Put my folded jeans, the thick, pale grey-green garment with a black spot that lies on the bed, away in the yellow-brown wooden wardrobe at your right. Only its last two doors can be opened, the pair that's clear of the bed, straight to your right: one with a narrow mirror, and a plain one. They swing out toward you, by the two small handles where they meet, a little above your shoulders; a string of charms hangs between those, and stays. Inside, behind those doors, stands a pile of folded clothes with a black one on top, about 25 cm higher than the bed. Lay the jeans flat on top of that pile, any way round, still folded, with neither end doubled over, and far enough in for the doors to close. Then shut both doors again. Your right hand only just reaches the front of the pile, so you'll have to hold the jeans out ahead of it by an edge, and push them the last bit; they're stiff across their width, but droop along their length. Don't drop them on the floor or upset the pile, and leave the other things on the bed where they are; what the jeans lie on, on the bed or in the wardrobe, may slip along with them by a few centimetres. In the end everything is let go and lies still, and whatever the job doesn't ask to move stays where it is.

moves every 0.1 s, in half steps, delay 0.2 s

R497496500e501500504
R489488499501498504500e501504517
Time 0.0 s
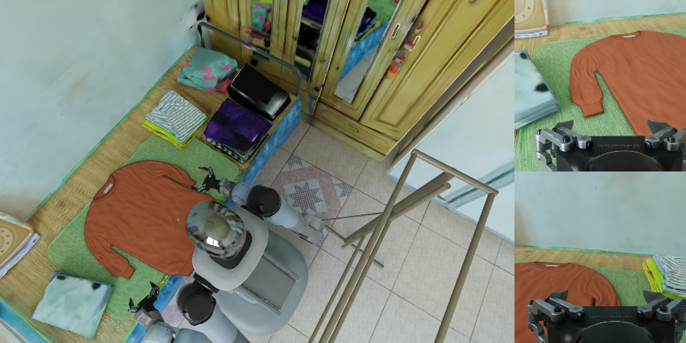C567 R417855395414527543544497590104e560832318 L366859264448562558574500567104e493817194

R475472498500494510500e502508537
R462462498499492511500e500510557
R455452499500492513500e499512574
R449442495500490516500e499508589
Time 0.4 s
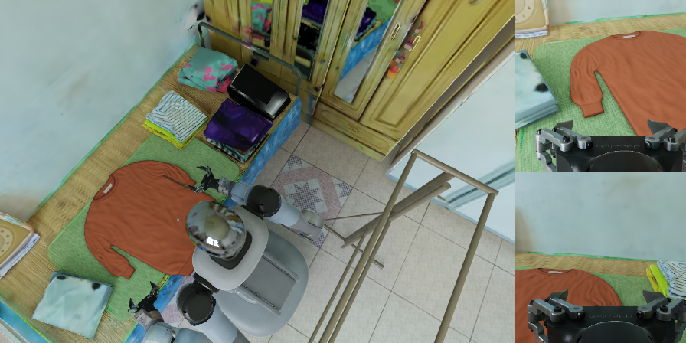C567 R412850395411523540541499591104e560833325 L366859264448562558574500567104e493817194

R445438494498488517500e496504605
R444436495498486517500e492496619
R448438497499486514500e490486628
R452444501498488510500e486474636
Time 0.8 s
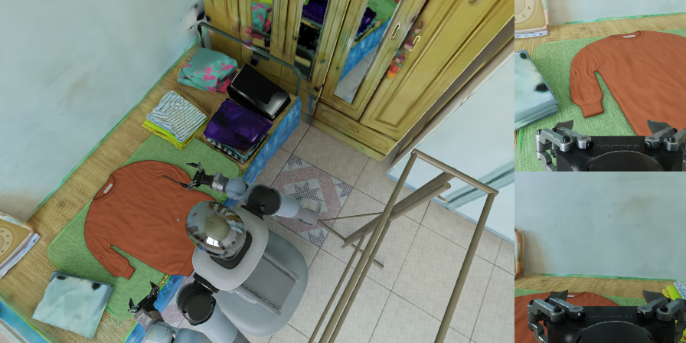C567 R402837394406512532533506594104e559833346 L366859264448562558574500567104e493817194

R455450506495488507500e481460640
R462458516496492501500e479442640
R472468531497496497500e479426637
R480474545496500493500e480408629
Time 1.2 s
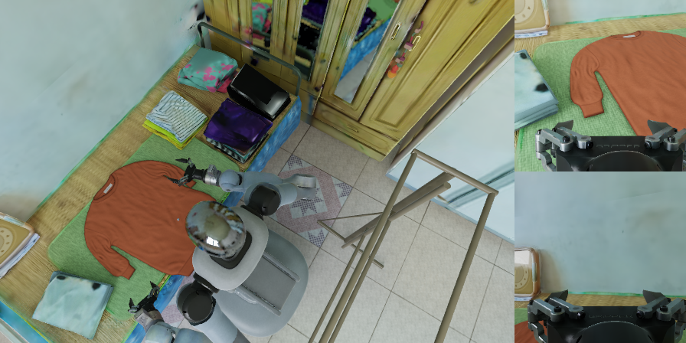C567 R393827396404509525526511596104e557824373 L366859264448562558574500567104e493817194

R492484566497506487500e481390618
R506486586500512484500e483376602
R523488609502520483500e489362584
R542484629502526480500e496354564
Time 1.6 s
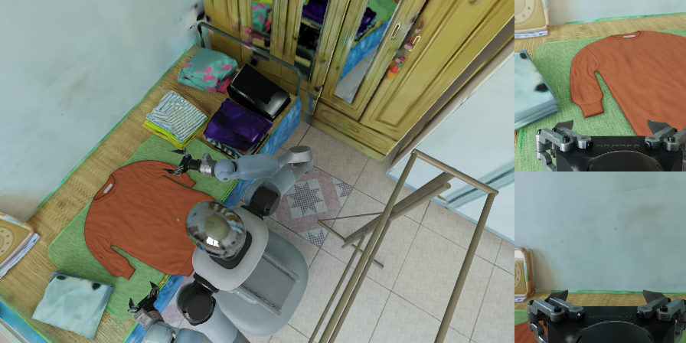C567 R391823409406518529531512594104e553802397 L366859264448562558574500567104e493817194

R565476647503534479500e502348540
R586462660505542481500e507348520
R610454664506546482500e513350500
R634438664507552484500e519358479
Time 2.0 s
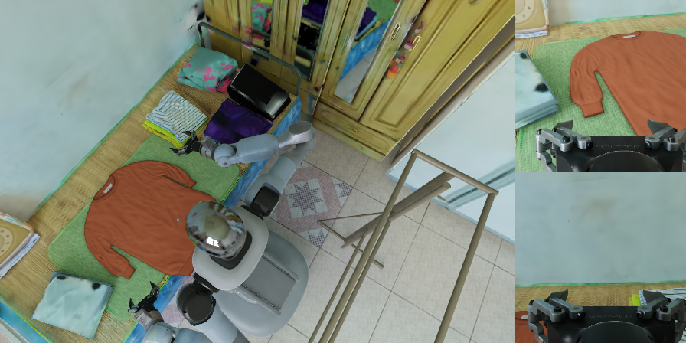C567 R404819438419531551555506583104e553772406 L366859264448562558574500567104e493817194

R656426659507556486500e523366462
R669414641508556491500e527378449
R683410623506558495500e529392437
R688408601506558498500e529406432
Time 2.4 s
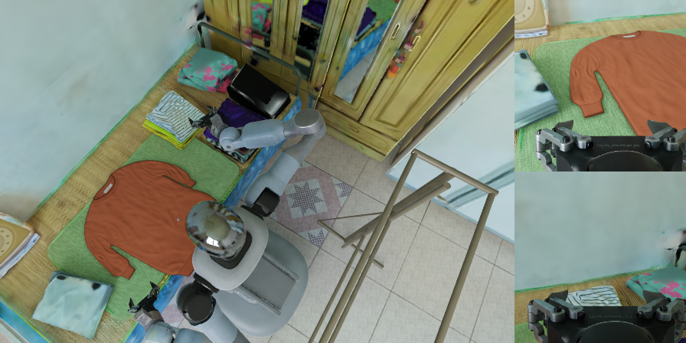C567 R435805471449535578583497555104e557745400 L366859264448562558574500567104e493817194

R686410580506554501500e528422427
R675420555505550503500e526436429
R663428536505546503500e523450434
R640442519504538505500e520462439
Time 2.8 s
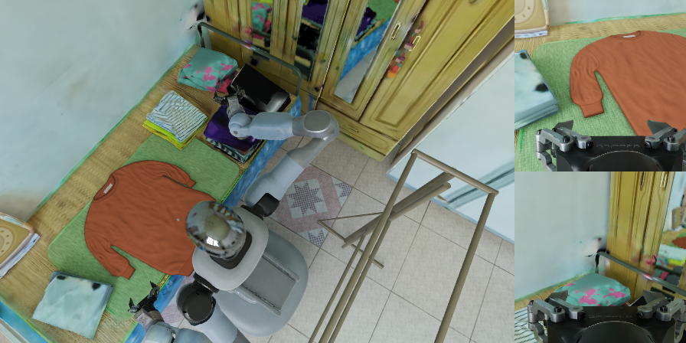C567 R473788488484533593598496518104e563728387 L366859264448562558574500567104e493817194

R614452509502532506500e517470449
R583468503501524504500e511480463
R548480502501512502500e506490479
R521492501e504496489
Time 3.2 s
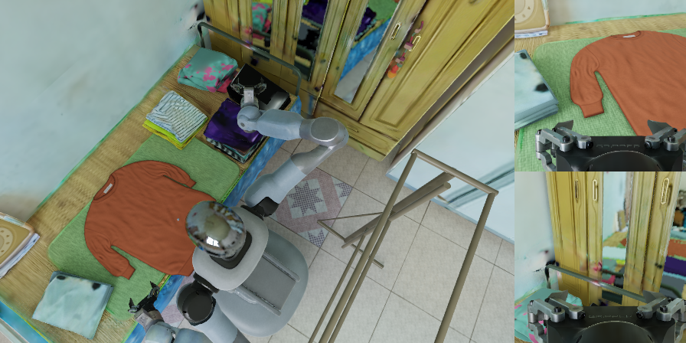C567 R497778491505531595600499495104e566721377 L366859264448562558574500567104e493817194

R506498501
hold
hold
hold
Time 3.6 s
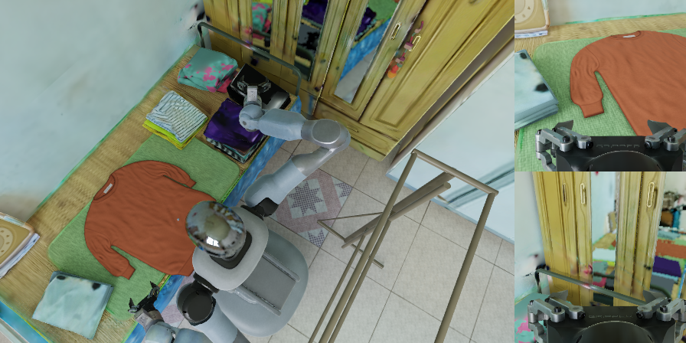C567 R500777491507531595600499493104e567720374 L366859264448562558574500567104e493817194

R512494511501502502500e503502497
R545468535508506504500e510502487
R593436565517510504500e520504471
R650406586524516504500e530508457
R709390592525522502500e536514447
R764384580527526501500e541520437
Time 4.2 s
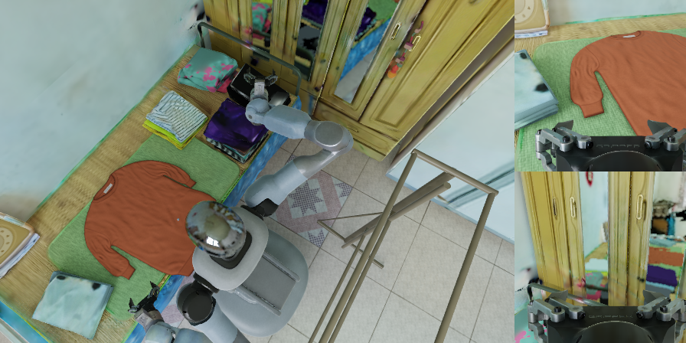C567 R515766502511521597599502488104e571721369 L366859264448562558574500567104e493817194

R812390553527530498500e545530432
R703440522514522498500e528522459
R718456496512522498500e527526457
R779466473513522494500e535540442
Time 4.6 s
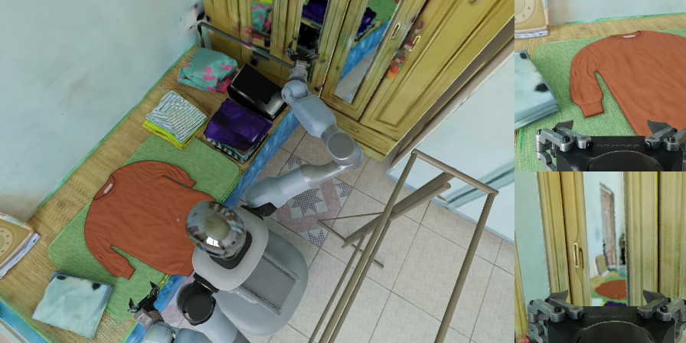C567 R566746513528506596596505472104e578725357 L366859264448562558574500567104e493817194

R734474469510524497500e524528454
R718498449505522496500e522532461
R743524426501520494500e527546451
R704518429500522497500e519532461
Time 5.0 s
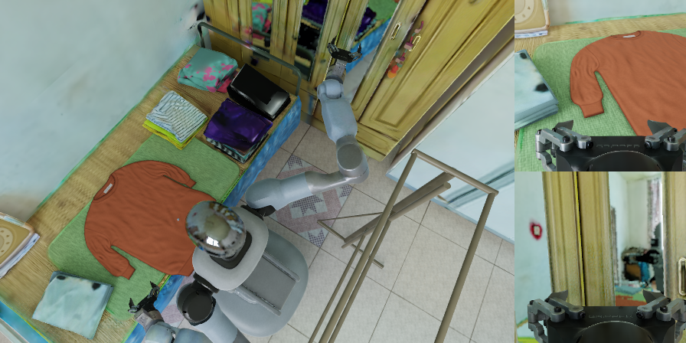C567 R606742509536499593593504464104e583731348 L366859264448562558574500567104e493817194

R667528429499516498500e514532467
R659552422495512497500e516540469
R681556402495520497500e515538464
R605534439497512500500e509524480
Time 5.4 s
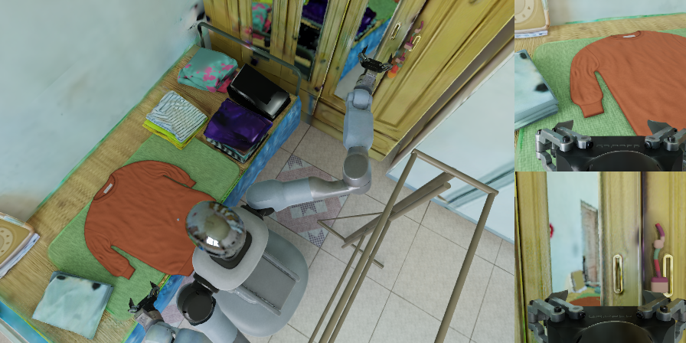C567 R649750493549499587587500451104e587738342 L366859264448562558574500567104e493817194

R535516479e503510495
R506502495
hold
hold
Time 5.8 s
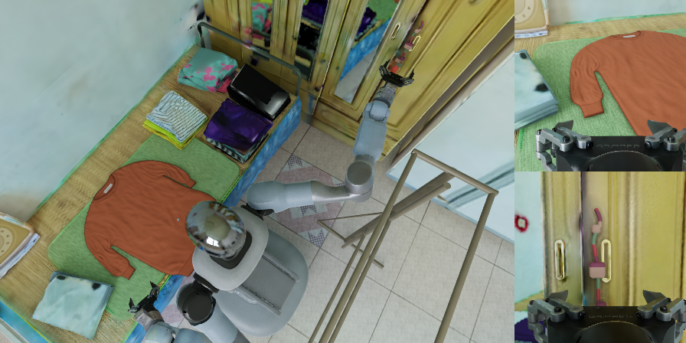C567 R662754485553500585585500447104e588742338 L366859264448562558574500567104e493817194

hold
R510488515500498500460
R521474529500498500460
R528462534502500499460
R530458530502500499460
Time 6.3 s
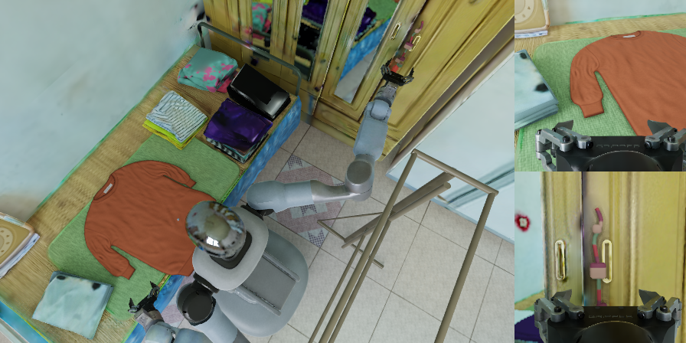C567 R663752488552501585585500448074e588742341 L366859264448562558574500567104e493817194

R530458527500498500469
R530458527500498500482
R530462527502500499494
R529466528
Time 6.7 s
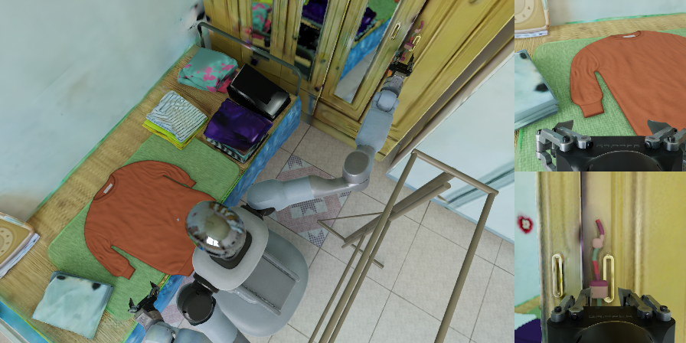C567 R668745495550501586586499450033e587742350 L366859264448562558574500567104e493817194

R523476525
R521484519
R516490516
R509494511
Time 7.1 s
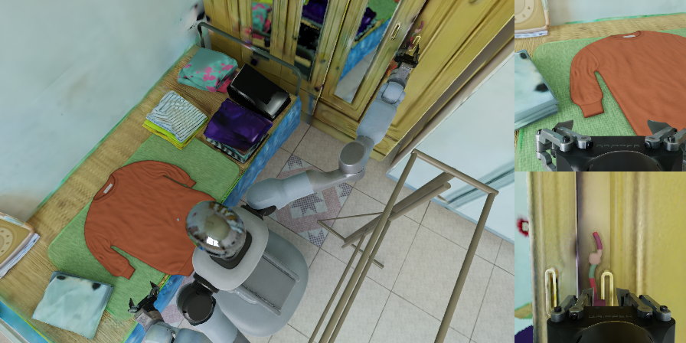C567 R672740500550500586586499450032e585743358 L366859264448562558574500567104e493817194

R508494509
R507498512
R507498515
R507498512
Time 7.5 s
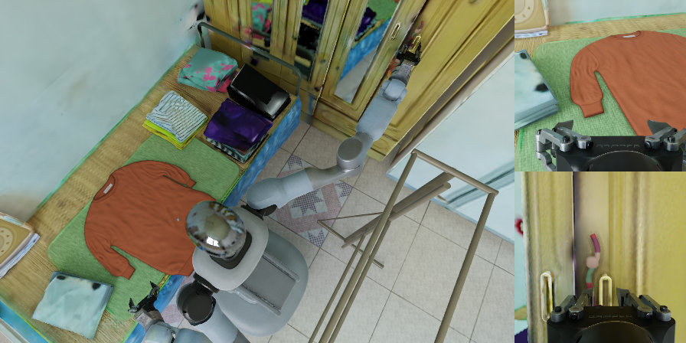C567 R674740503550500586586499450032e584744363 L366859264448562558574500567104e493817194

R508496509
R505496506500500500468
R503498503500500500468
R498498501500500500479
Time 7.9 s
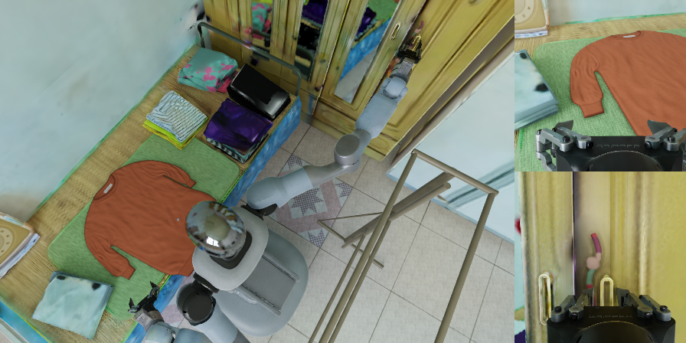C567 R675740504551500586586499449021e583745366 L366859264448562558574500567104e493817194

R497498503500498500482
R497498503500498500482
R497498503500500500482
R497498503
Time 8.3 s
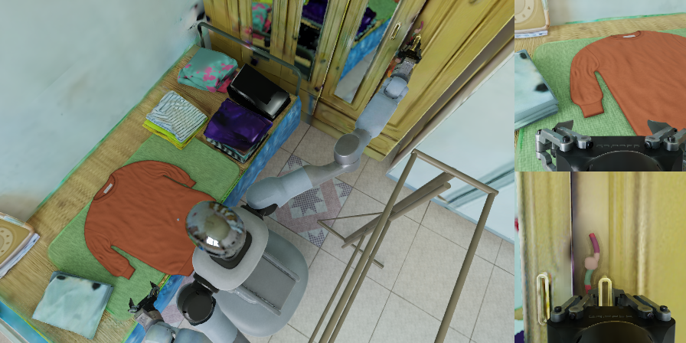C567 R675740504550501586586499450019e583745367 L366859264448562558574500567104e493817194

R497498503
R497498503
hold
hold
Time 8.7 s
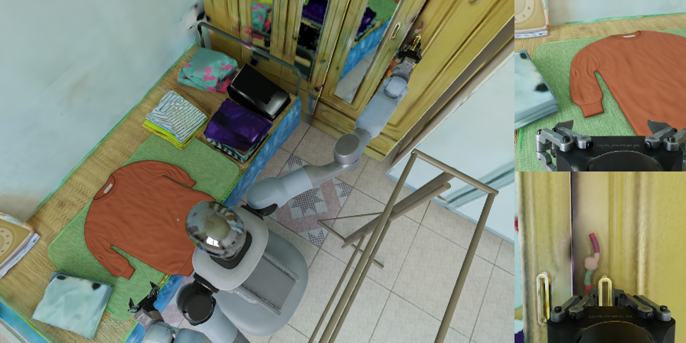C567 R675740504551501586586499449019e584745365 L366859264448562558574500567104e493817194

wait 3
R491498486502492499490
R483498470502486499490
R476500450501478502490
R474500438501474502490
R482500453500482500490
R486500452502482499490
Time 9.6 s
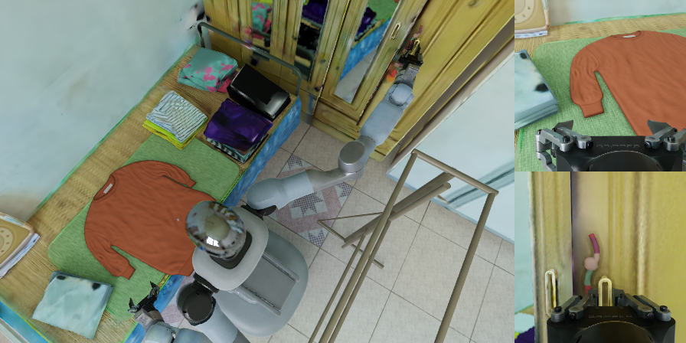C567 R671740495538501592592499462019e586744356 L366859264448562558574500567104e493817194

R486500439502476499490
R489502449501480502490
R493502451501482502490
R494502437500476500490
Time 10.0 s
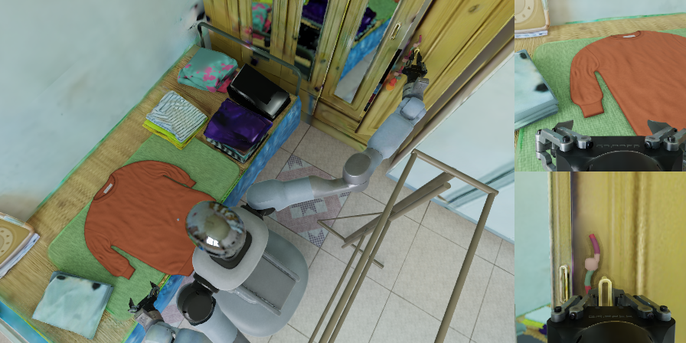C567 R669739484525500597597499475019e588744346 L366859264448562558574500567104e493817194

R496502446500480500490
R499502480501492502514
R499502498501498502512
R498502501500500500509
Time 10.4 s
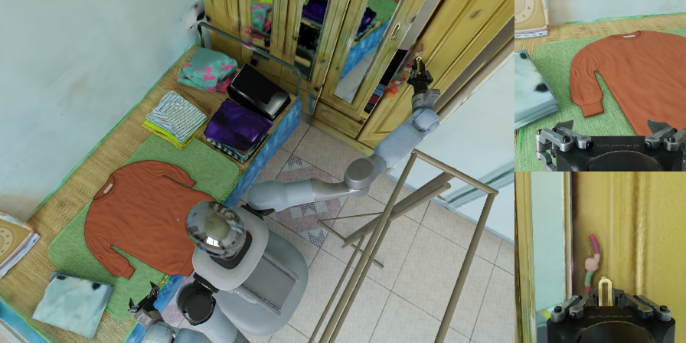C567 R668739475514500599599499486020e589746344 L366859264448562558574500567104e493817194

R506508498
R507508496
R507508496
R506506495
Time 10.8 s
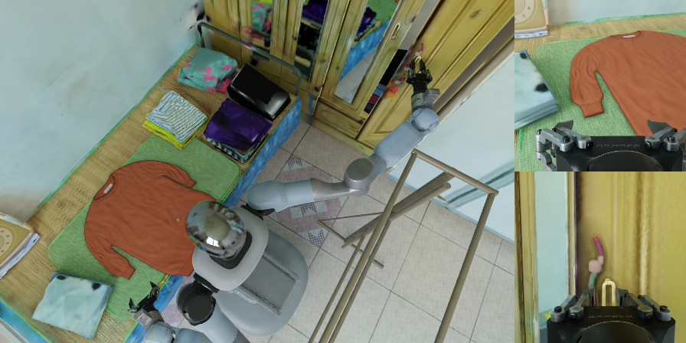C567 R667739476513499599599499487029e589746343 L366859264448562558574500567104e493817194

R491504471498512501500
R475502445498522501500
R453498453500516500500
R423506501500516500486
